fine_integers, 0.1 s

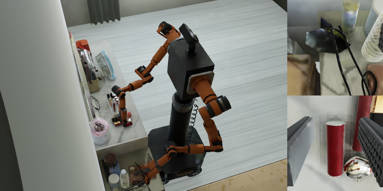R 439 -85 58, 4 0 -100, 14 -99 0, 40. L 464 401 64, 73 3 -68, 1 -100 -3, 72. Base. Camera 648 1169 1839, -19 -63 -76, -96 29 0
43867,-8481,5778,-31331,-2179,-578,4049,46381,40084,6360,-28516,32,-12372,7204,0,0,0

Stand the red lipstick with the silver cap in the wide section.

43203,-8278,5766,-31344,-2573,284,4851,46376,40089,6360,-28509,21,-12357,7204,0,0,0
